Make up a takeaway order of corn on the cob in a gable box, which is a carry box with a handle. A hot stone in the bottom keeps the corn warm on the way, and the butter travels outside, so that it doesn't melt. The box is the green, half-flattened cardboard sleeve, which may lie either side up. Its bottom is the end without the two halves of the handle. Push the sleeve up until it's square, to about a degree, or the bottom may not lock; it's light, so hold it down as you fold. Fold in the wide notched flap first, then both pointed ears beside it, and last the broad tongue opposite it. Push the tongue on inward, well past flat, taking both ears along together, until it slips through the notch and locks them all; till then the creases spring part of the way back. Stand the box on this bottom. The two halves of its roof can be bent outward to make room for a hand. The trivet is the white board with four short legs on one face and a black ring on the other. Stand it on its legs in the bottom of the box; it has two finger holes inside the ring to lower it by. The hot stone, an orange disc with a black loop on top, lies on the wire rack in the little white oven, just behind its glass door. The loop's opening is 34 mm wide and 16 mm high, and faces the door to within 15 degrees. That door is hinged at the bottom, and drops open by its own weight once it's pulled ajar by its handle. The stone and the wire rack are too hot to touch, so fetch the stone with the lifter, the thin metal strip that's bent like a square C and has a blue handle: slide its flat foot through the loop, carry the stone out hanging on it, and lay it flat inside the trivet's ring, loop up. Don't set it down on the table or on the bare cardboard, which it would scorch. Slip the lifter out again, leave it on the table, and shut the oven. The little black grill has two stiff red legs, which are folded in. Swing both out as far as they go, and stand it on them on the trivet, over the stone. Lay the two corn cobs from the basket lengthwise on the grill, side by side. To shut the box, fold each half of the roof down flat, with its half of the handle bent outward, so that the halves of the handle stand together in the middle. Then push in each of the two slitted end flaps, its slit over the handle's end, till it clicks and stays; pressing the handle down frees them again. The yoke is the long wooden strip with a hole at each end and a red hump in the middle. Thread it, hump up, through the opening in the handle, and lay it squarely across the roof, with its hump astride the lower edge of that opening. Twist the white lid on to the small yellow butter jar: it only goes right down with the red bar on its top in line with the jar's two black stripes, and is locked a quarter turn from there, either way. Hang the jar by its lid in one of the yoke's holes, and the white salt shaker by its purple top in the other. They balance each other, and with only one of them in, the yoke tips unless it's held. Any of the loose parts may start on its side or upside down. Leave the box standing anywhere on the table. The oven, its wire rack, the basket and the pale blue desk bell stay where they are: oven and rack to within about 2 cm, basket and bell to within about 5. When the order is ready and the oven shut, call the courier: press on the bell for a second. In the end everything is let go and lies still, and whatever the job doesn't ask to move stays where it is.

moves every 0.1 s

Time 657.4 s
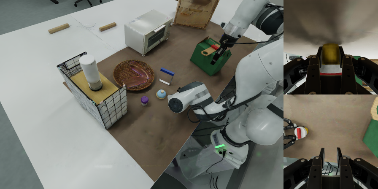C555 R613635404491599491565512575026e733556446 L590678379554556563424500565032e630549315

R473515472502500496500 L500500499500500500468
R470517469503500496500 L500500499500500500468
R476513474502500497500
R473515473502500497500e458533493
R472516473502500496500e456538489
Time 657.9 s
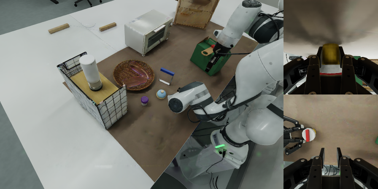C555 R605641394494600495565507576026e719565444 L590678379554556563424500565032e630549315

R468517469502500496500
R474514474501500497500
R473517472501500497500
R472519473502500497500
R471520472503500497500
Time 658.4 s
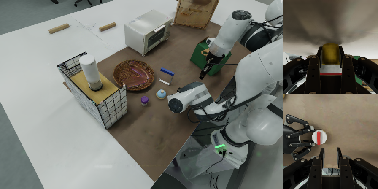C555 R596648385498600498565502576026e707578438 L590678379553556563424500565032e630549315

R475517476502500497500
R481521482
R486521489
R490520494
R494512498
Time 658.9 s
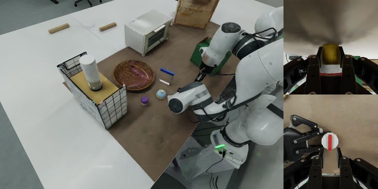C555 R591656379501600499566500576026e699592431 L590678379554556563424500565032e630549315

R496509499
R498507498
R498508498
R498509498
R498510498
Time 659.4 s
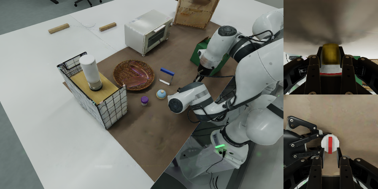C555 R591660379502600499566499575026e698594431 L590678379554556563424500565032e630549315

R498510498
R499511499
R499508499
R500505499
R500502500
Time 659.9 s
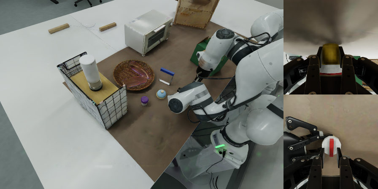C555 R590663379502600499566500575026e698595431 L590678379554556563424500565032e630549315

hold
hold
hold
hold
R502500501
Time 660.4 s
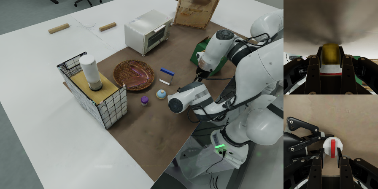C555 R590663379501600499566500575026e698595431 L590678379554556563424500565032e630549315

R503498501
R503497501
R502496501
R502497502
R502497502
R502498501
